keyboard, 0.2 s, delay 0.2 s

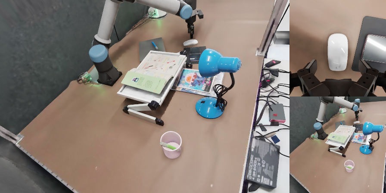R 230 651 1188, 0 100 0, -1 0 -100, 85. Camera 729, -15 72 67, 98 20 0

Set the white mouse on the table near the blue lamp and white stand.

> s1
